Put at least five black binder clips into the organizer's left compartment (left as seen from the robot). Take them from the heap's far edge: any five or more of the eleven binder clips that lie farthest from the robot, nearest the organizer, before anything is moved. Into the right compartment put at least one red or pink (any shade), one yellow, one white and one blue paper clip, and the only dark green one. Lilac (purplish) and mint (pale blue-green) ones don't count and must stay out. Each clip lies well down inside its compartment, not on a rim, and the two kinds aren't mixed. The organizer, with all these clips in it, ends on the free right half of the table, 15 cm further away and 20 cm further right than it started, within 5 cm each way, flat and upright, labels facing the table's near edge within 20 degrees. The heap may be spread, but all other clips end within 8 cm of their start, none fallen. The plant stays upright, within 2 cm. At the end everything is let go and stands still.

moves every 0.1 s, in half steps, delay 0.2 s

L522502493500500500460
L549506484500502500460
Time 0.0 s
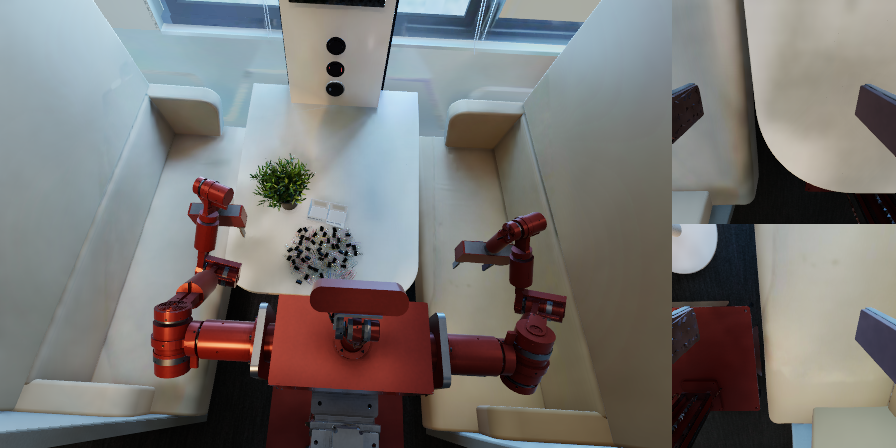C563 R623780351501600504600499493094e649753312 L415779379501600502600499497094e410753335

L583510472498502498460
L606514463498500498460
L618514459498500500471
L618514457498502500488
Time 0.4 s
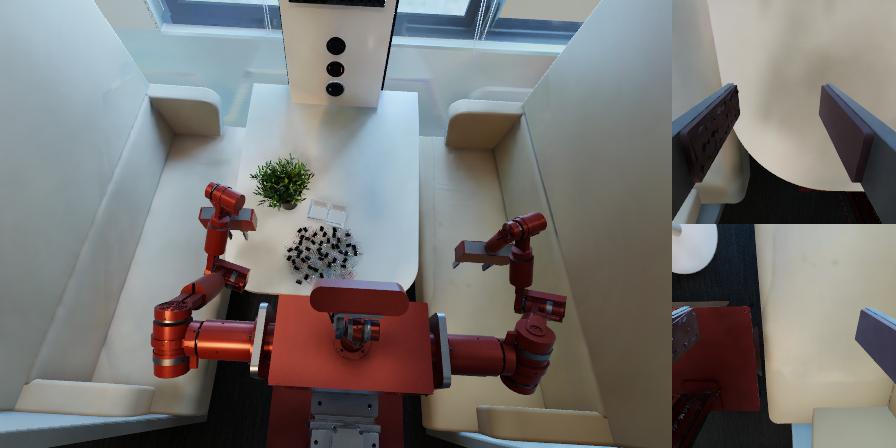C563 R623780351501600504600499493094e649753312 L426780375501600502600499498040e418755334

L618514459
L618514459498500498500e559508475
L618514459e551504480
L616514457
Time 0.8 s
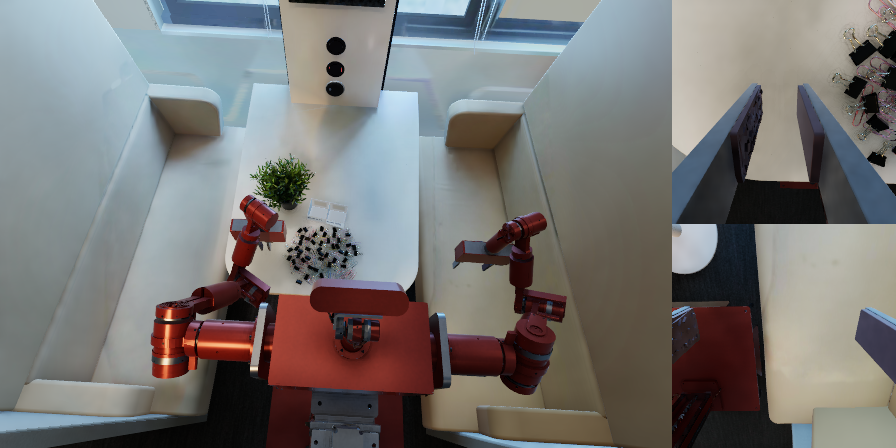C563 R623780351501600504600499493094e649753312 L451783366501600502600499499020e435758328

L618514457500500500500
L618512457
L618512457e530484505
L616514459e509474530
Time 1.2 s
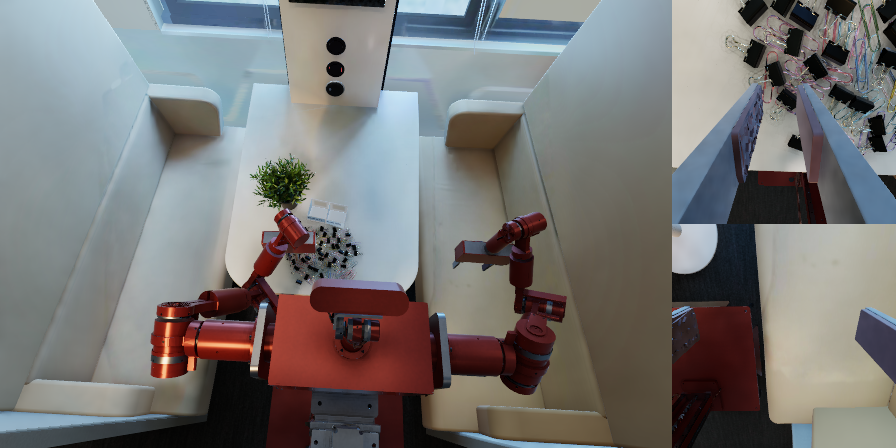C563 R623780351501600504600499493094e649753312 L475786358501600502600499501020e447759323

L600518463
L585522468498502500500
L553524480e503484518
L526524489
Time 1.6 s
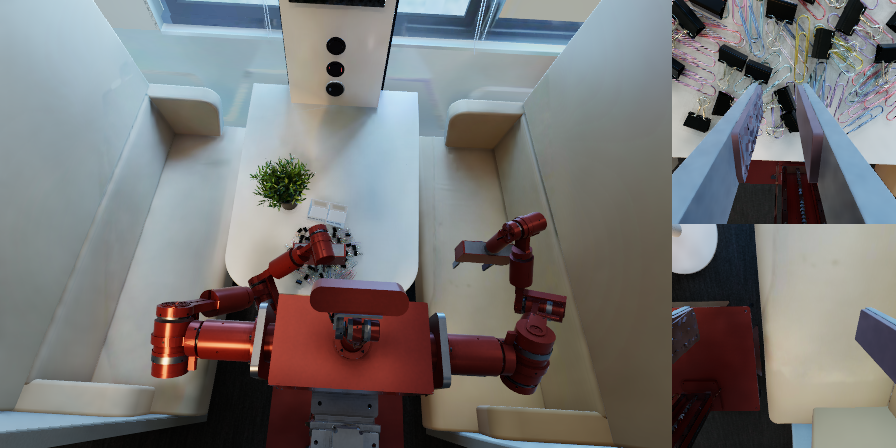C563 R623780351501600504600499493094e649753312 L495790351501600502600499500020e451755325

L510516496
L504510498
L502504496
L502502496e496496508
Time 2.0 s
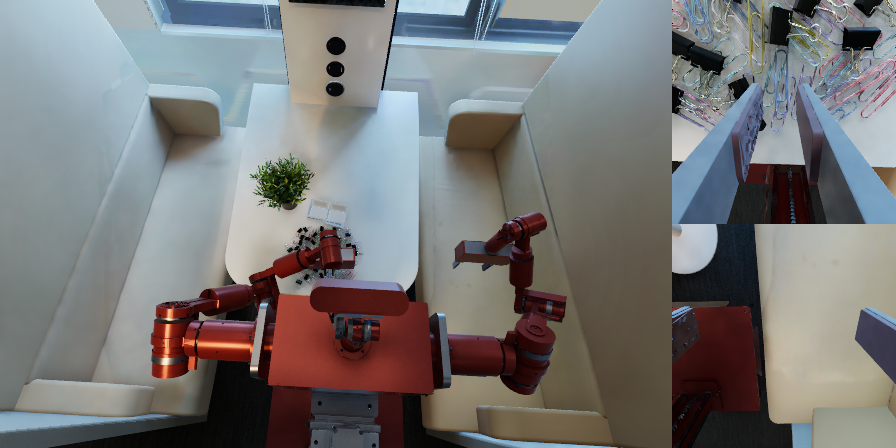C563 R623780351501600504600499493094e649753312 L503794348502600501600498501020e451754327

Le496494508
hold
hold
hold
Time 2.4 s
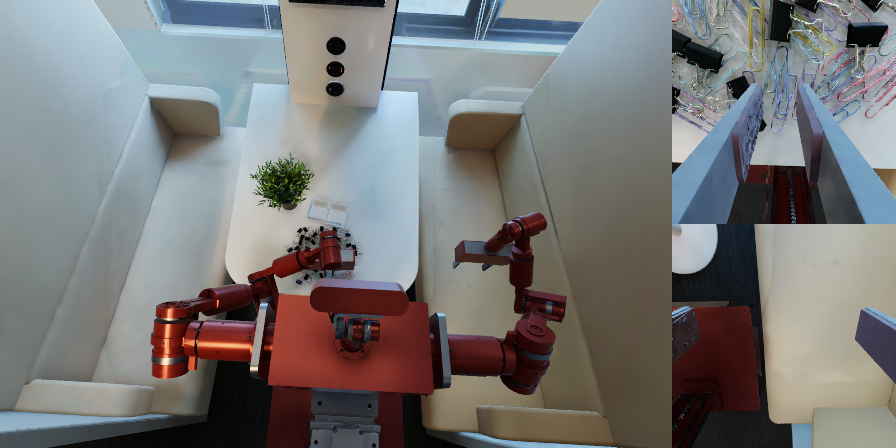C563 R623780351501600504600499493094e649753312 L503795348502600501600498501020e450754328

hold
L502504498
L502506500
L502504500
L500504500
L500504500
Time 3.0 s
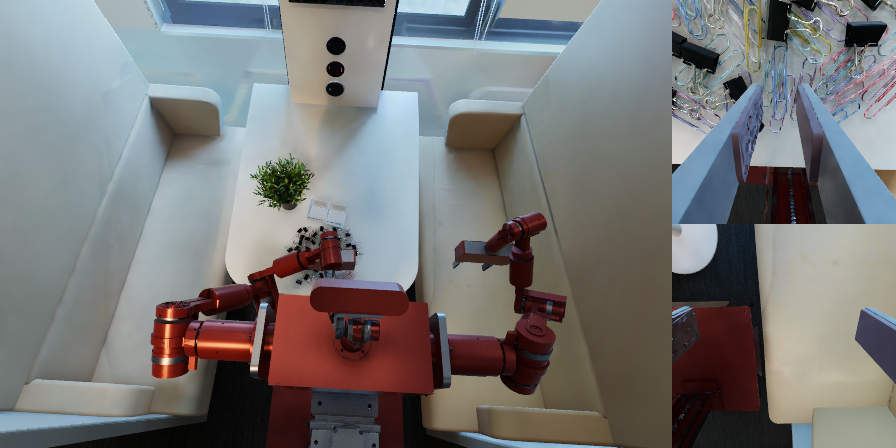C563 R623780351501600504600499493094e649753312 L503795348502600501600498500020e450754328

L502504498500498500500
L502506498
L500506500e492496508
L500504500e492494510
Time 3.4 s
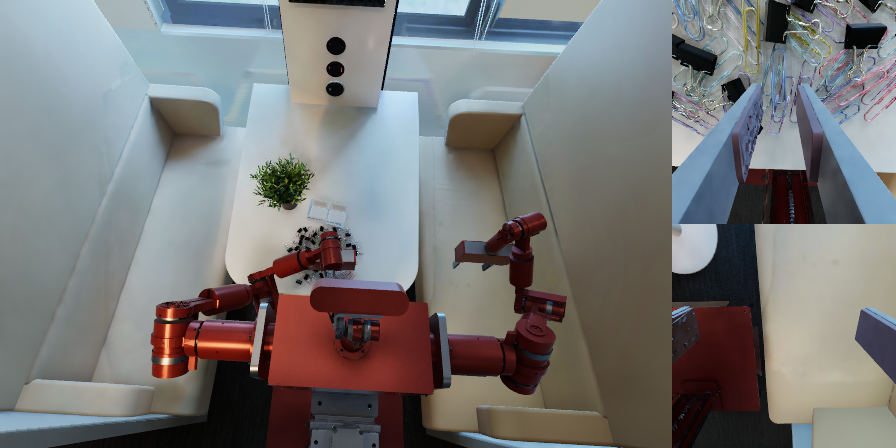C563 R623780351501600504600499493094e649753312 L504796348502600501600498501020e450754328

L500504500
L502504500
L500504500
L500504500
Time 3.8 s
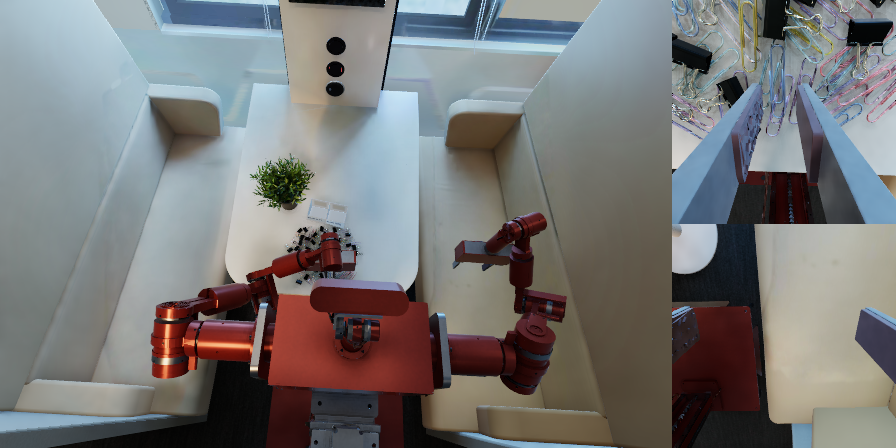C563 R623780351501600504600499493094e649753312 L504797347502600501600498501020e449754328

L500506500
L500506500
L500504500
L500504500
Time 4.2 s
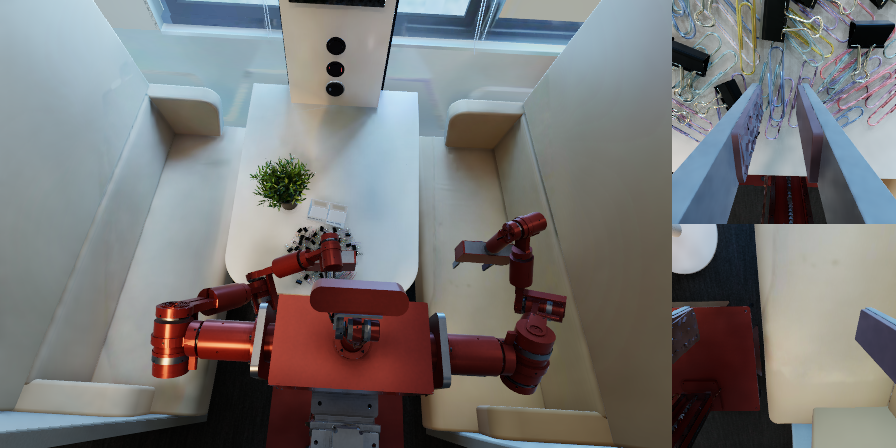C563 R623780351501600504600499493094e649753312 L504798348502600501600498501020e449754328

L500506500
L500506500
L500504500
L500504498
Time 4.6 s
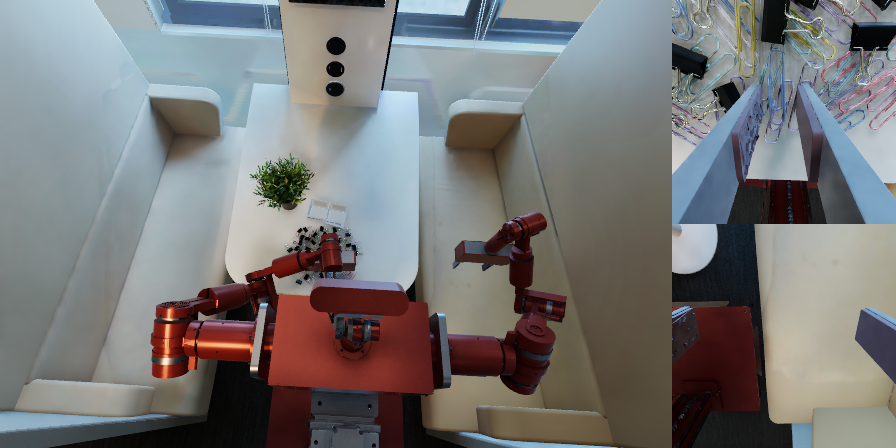C563 R623780351501600504600499493094e649753312 L504798348502600501600498501020e448754328

L500506498
L500506500
L500504500
L500504500
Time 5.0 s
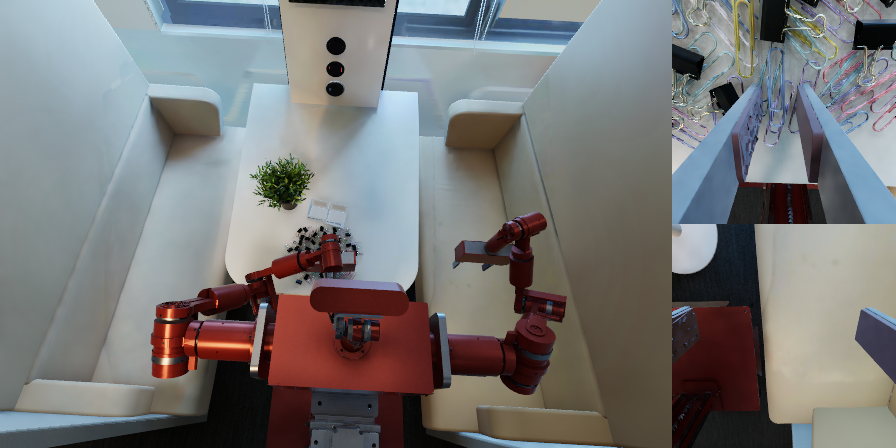C563 R623780351501600504600499493094e649753312 L504799348502600501600498501020e448755328

L500500500
L500500500
L500500500
L500496500
L500496498
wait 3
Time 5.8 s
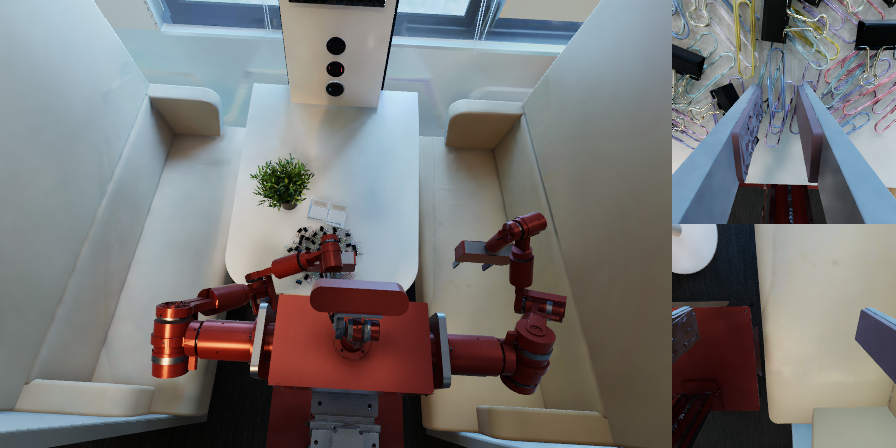C563 R623780351501600504600499493094e649753312 L504800348502600501600498501020e448755328

L500500500500500500480
L500500500500500500480
L500500500500500500493
L500500500500500500493
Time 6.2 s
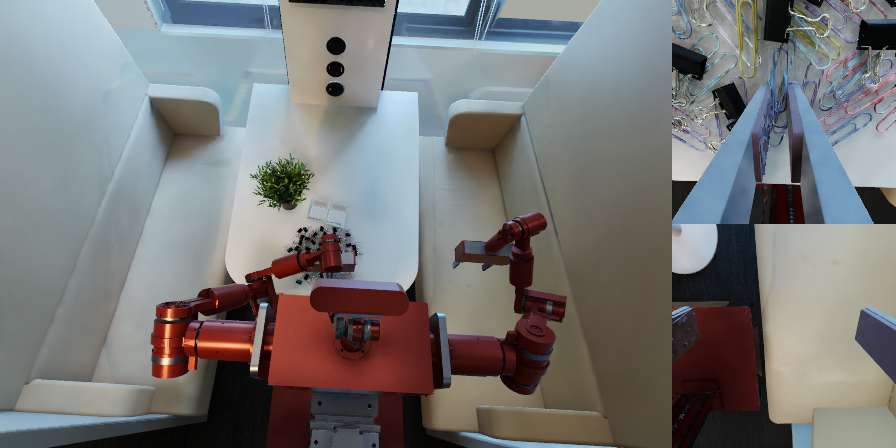C563 R623780351501600504600499493094e649753312 L503800348501600501600499501008e448755328

L500500500500500500493
L500494500
L500490500
L500482500
L500474500
L500474500
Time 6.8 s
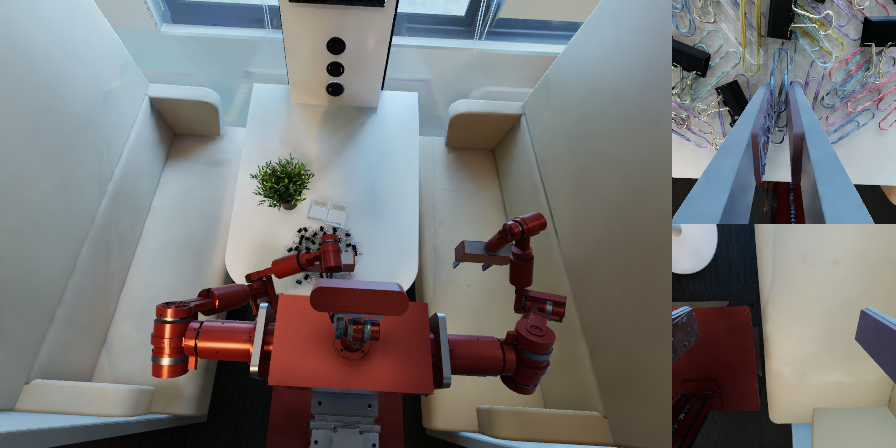C563 R623780351501600504600499493094e649753312 L503799347501600501600499501009e448754328

L500478500
L500488500
hold
hold
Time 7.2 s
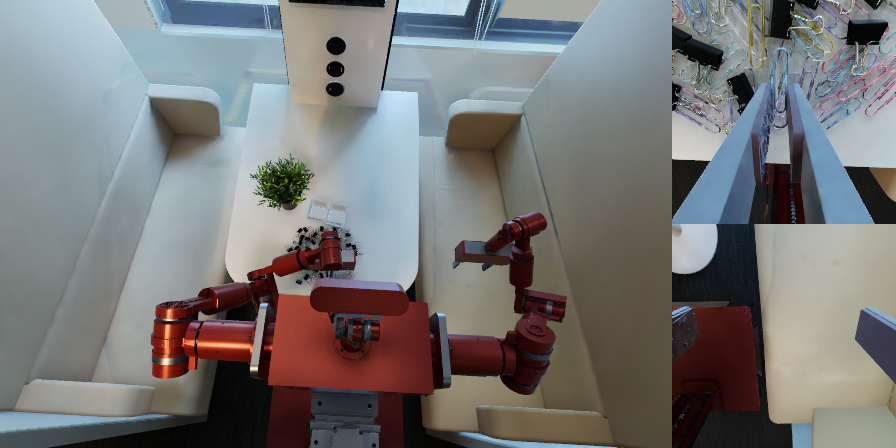C563 R623780351501600504600499493094e649753312 L503794347501600501600499501009e450753329

hold
L503490520502500500492
L504480540504502498492
L507466570508506496492
L510458592512510493492
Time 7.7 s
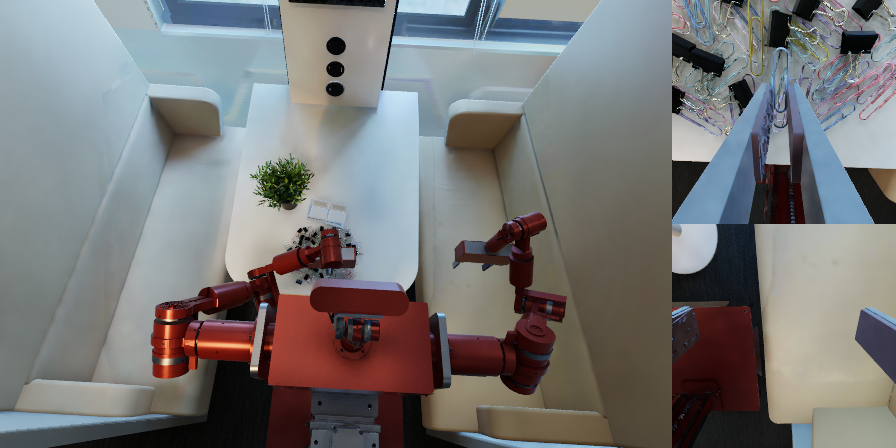C563 R623780351501600504600499493094e649753312 L503792350501600502600499501009e450751331

L511460606516510491492
L509466610516512491492
L509476614516512491492e472448547
L511486614518512491492e472452541
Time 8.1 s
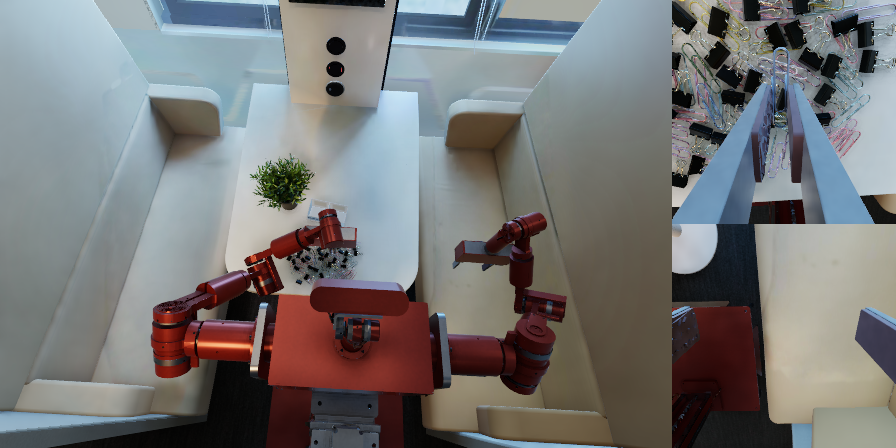C563 R623780351501600504600499493094e649753312 L506784369507599510599493493009e448742339

L509492614516510493492
L509498610512508493492
L508504586508506496492
L507508564506504498492
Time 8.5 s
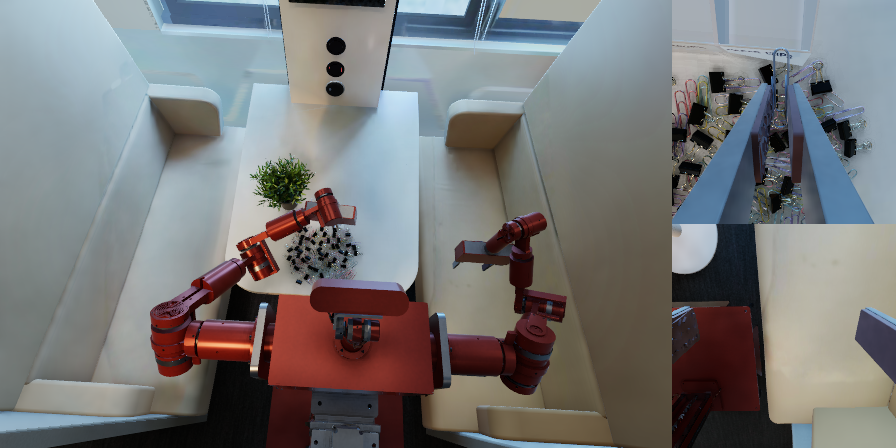C563 R623780351501600504600499493094e649753312 L509782393514597520598489483009e444733347

L504514538
L503516518
L500510506
hold
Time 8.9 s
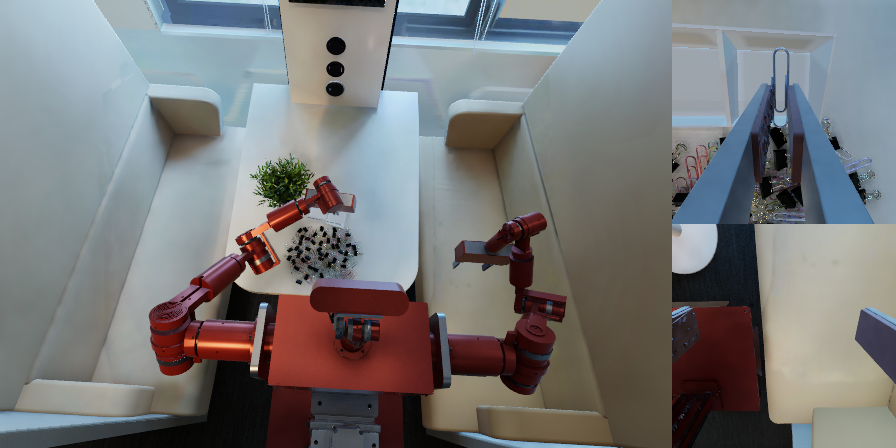C563 R623780351501600504600499493094e649753312 L509784405516596523597488480009e445728349

hold
hold
L502522502
L504544502
L502550500
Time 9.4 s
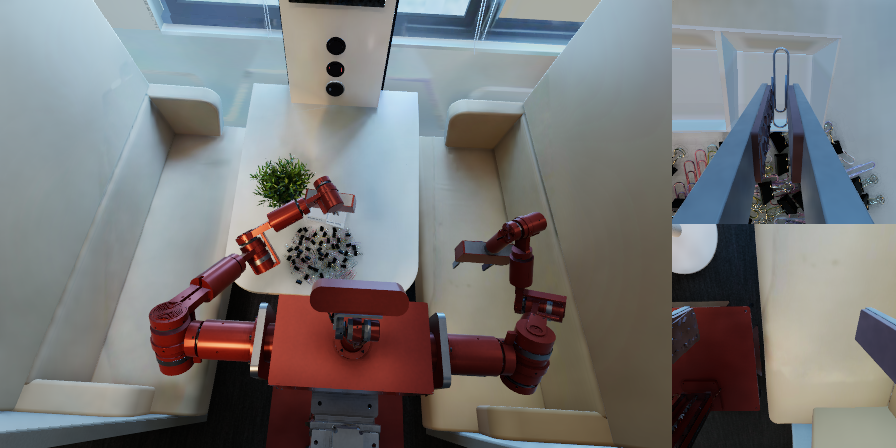C563 R623780351501600504600499493094e649753312 L509785406516596523597488480009e445728349

L500546500
L500532500
L500520500
L500512500500500500514
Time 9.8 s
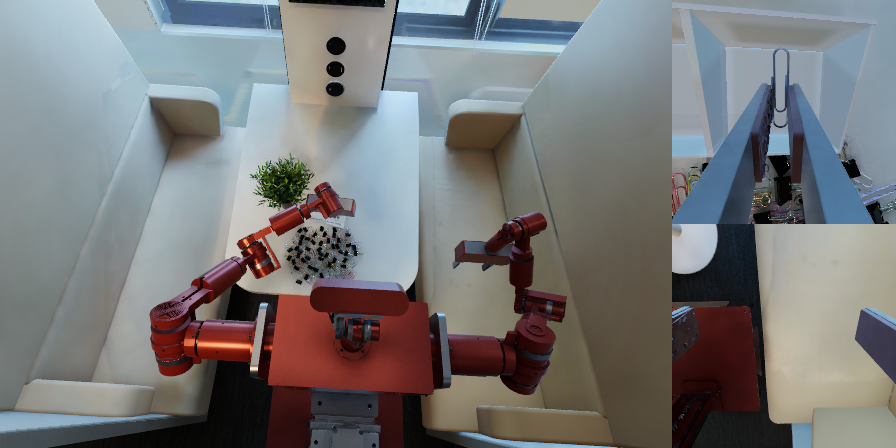C563 R623780351501600504600499493094e649753312 L510795406517596523597488481009e445732347

L500506500500500500509
hold
hold
hold
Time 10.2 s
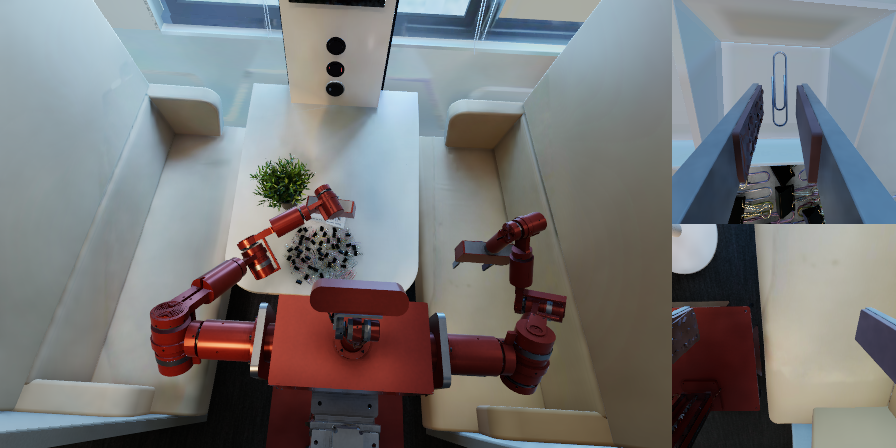C563 R623780351501600504600499493094e649753312 L510797406517596523597488481019e445733347

hold
L500476500
L500452500
L497442486498498500500
L493444470494498502500
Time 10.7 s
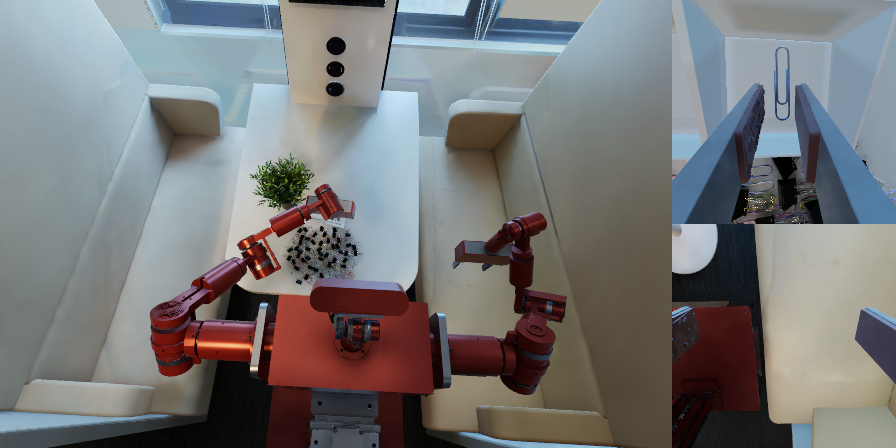C563 R623780351501600504600499493094e649753312 L509795406516596523597489480018e445732347

L485472431490498506500
L479496399488496509500
L475516383484496511500
L473520381483496513500
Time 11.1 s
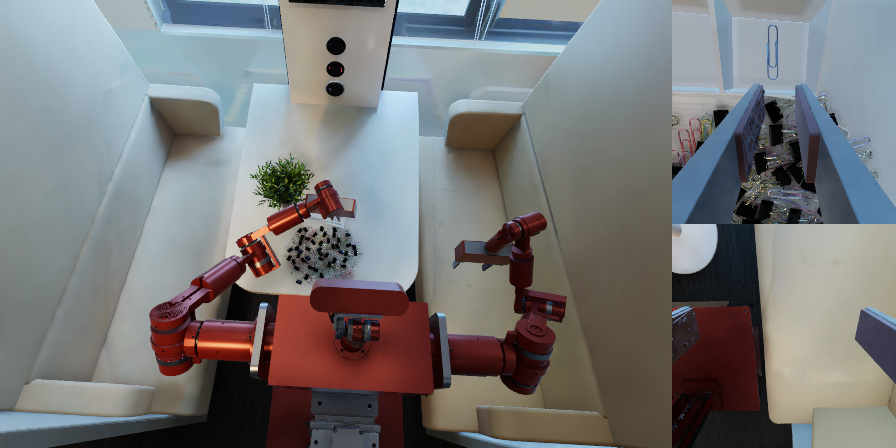C563 R623780351501600504600499493094e649753312 L508785395514597519598490483018e445732347

L474520379482496511500
L475520381482498511500
L477524395486498509500
L480526411490498506500
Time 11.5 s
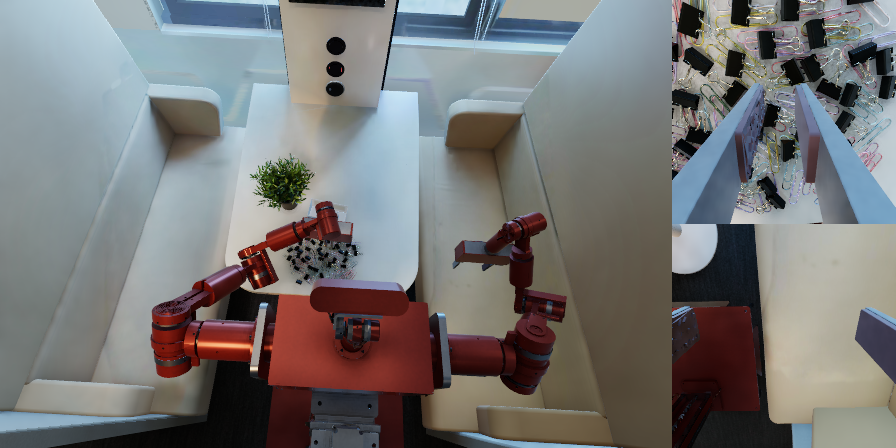C563 R623780351501600504600499493094e649753312 L502789371505600507599496487018e444742342

L487526443494500502500
L495526470
L497518488
L498512496
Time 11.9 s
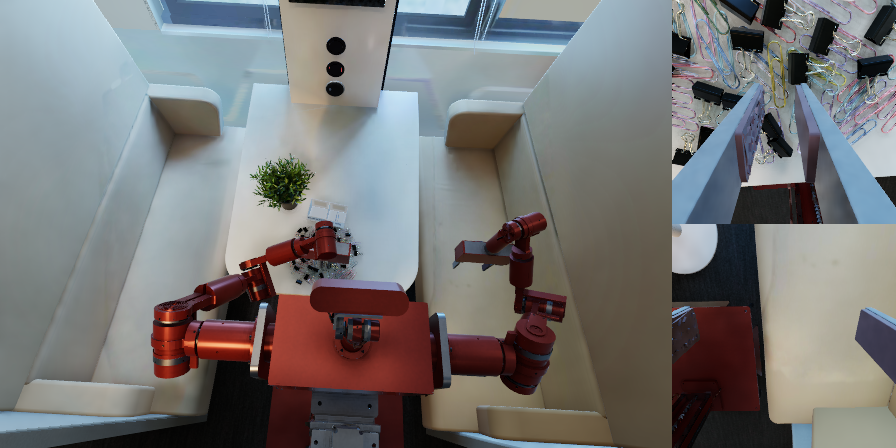C563 R623780351501600504600499493094e649753312 L499794355501600501599499487018e444749336

L500506500
hold
hold
hold
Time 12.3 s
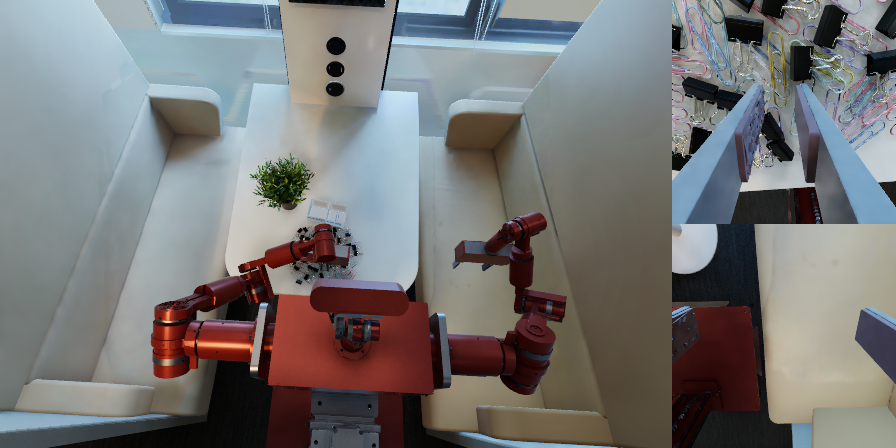C563 R623780351501600504600499493094e649753312 L499796354502600501599498488018e443751335

L500502500
L500504498500498502500
L500504498
L500504498
L498506500
L500506500
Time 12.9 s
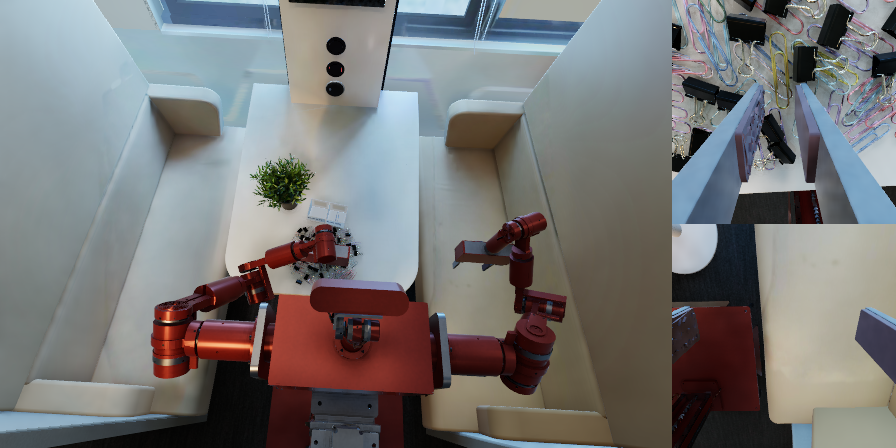C563 R623780351501600504600499493094e649753312 L499797354501600501599499489018e443751335

L500504498e505510488
L500504498e505512486
L500506498
L500506500
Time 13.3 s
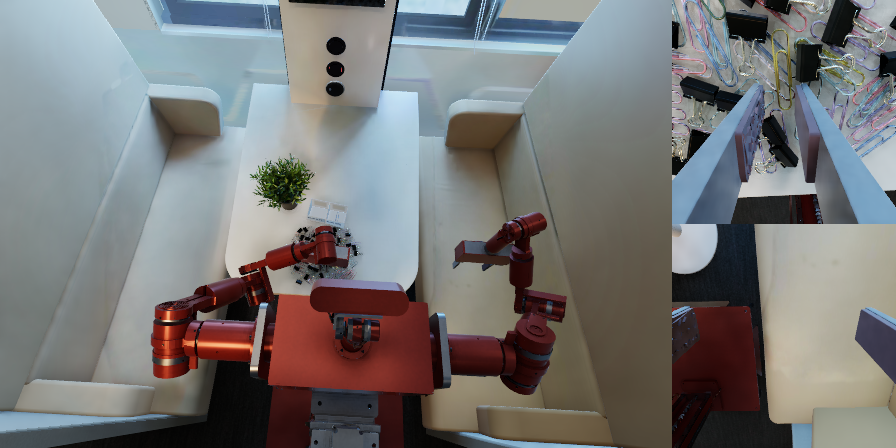C563 R623780351501600504600499493094e649753312 L498798353500600501599500488018e443752333

L500506500
L500504500
L500504500
L500506500
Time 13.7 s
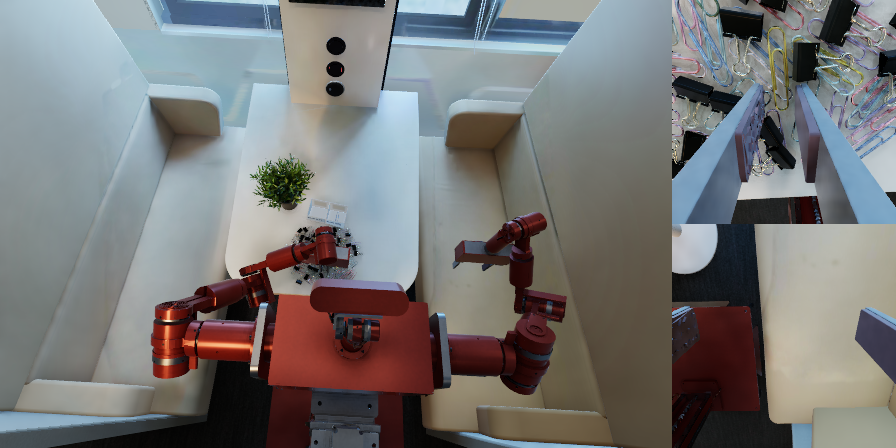C563 R623780351501600504600499493094e649753312 L499799353501600501599500488018e444753333

L500506500
L500504500
L500504500e504508490
L500506500e505510488
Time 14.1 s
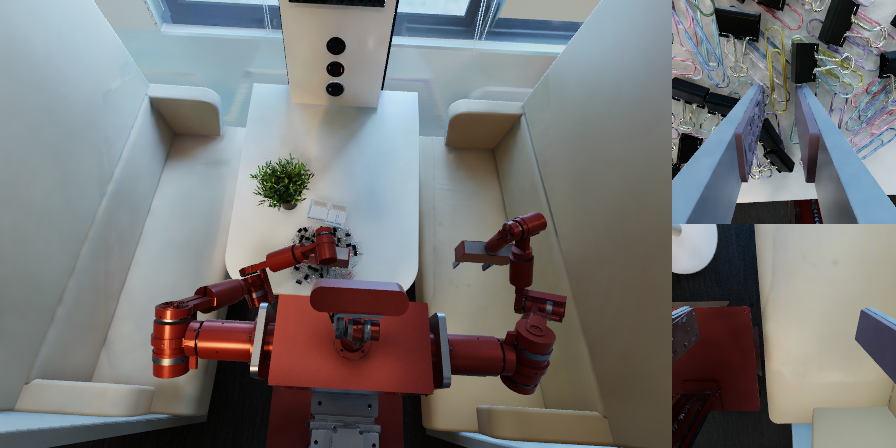C563 R623780351501600504600499493094e649753312 L499799353501600501599499489018e444753332

L500506498
L500500500
hold
hold
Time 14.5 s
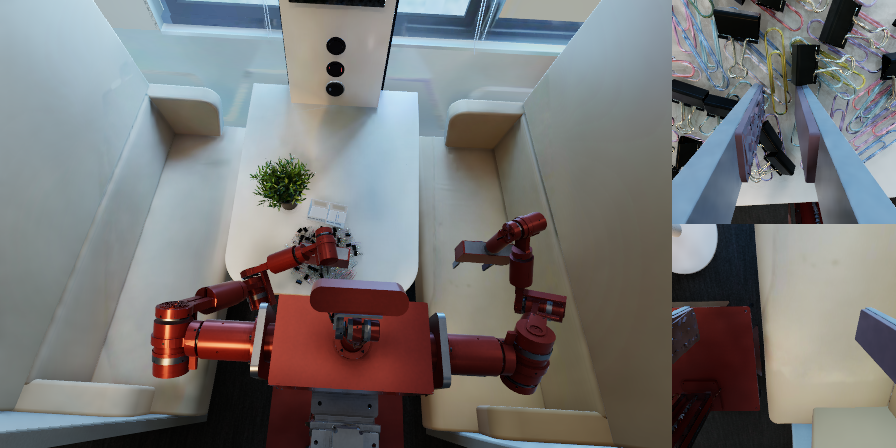C563 R623780351501600504600499493094e649753312 L499800353501600501599499488018e444754331

L500498498
L500496498
hold
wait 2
L500500500500500500482
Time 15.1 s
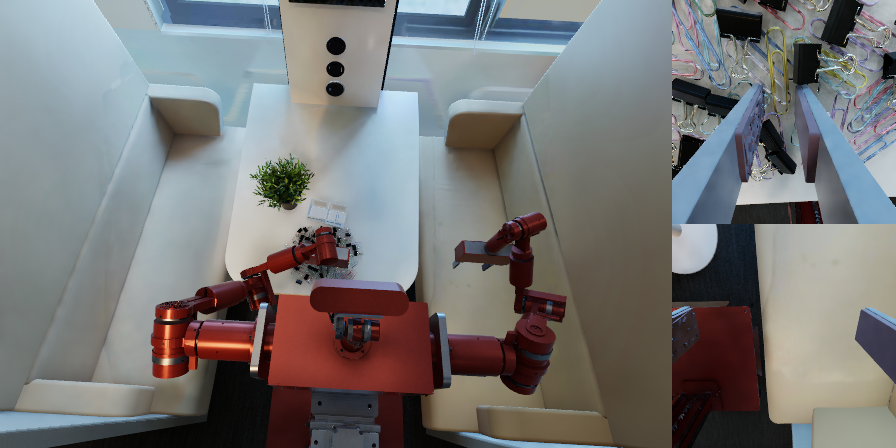C563 R623780351501600504600499493094e649753312 L499800353501600501599499488018e444754331

L500500500500500500482
L500500500500500500492
L500500500500500500492
L500500500500500500492
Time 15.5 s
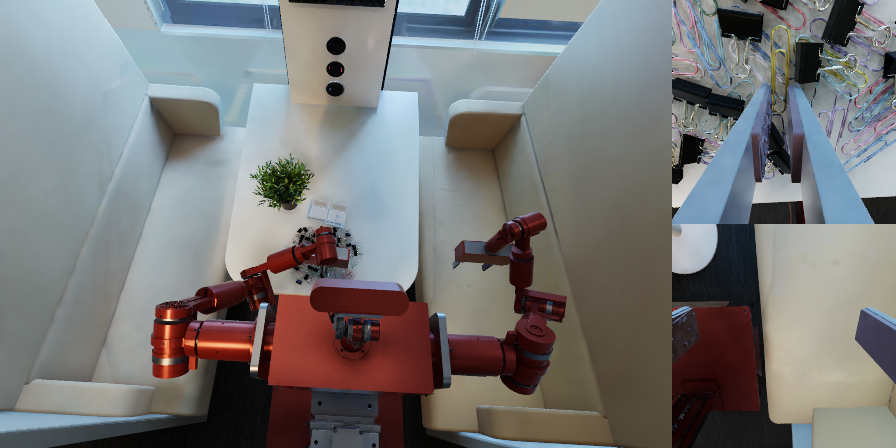C563 R623780351501600504600499493094e649753312 L499800353501600501599500488009e444754331

L500496500
L500490500
L500480500
L500474500
L500474500
L500478500
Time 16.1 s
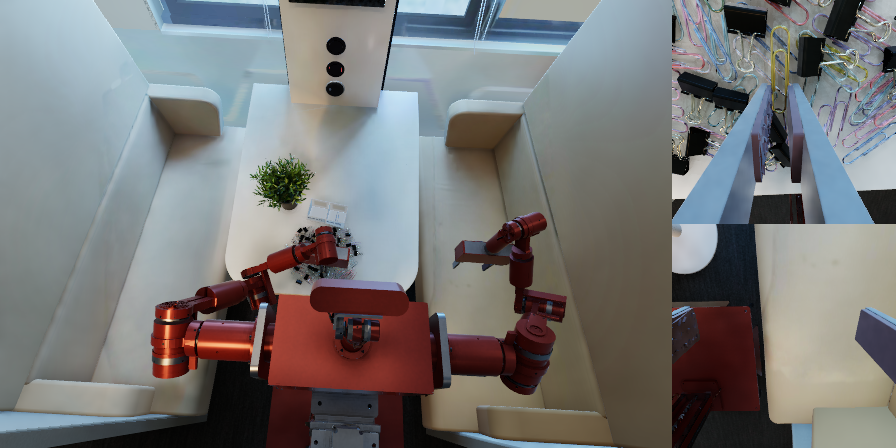C563 R623780351501600504600499493094e649753312 L498797353500600501599500488009e445753331

L500488500
hold
hold
hold
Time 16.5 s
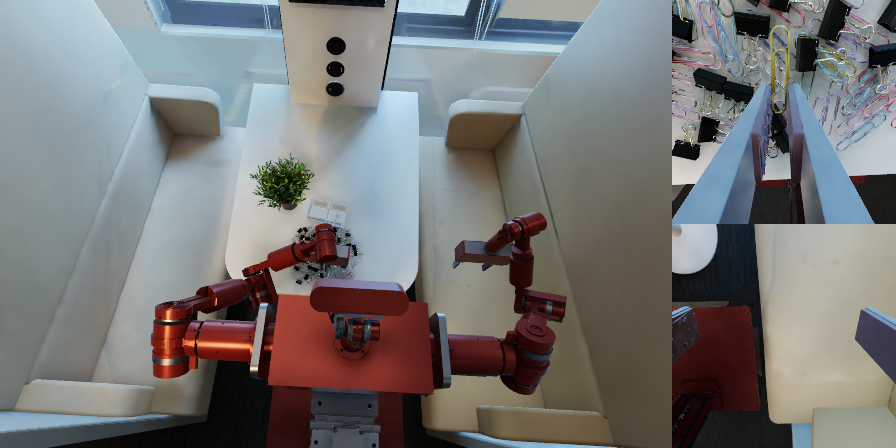C563 R623780351501600504600499493094e649753312 L498794353500600501599500488009e446752332

L507490524502490498492
L512478547502478494492
L522468581505452488492
L529462607509432484492
L531472619511420479492e499464532
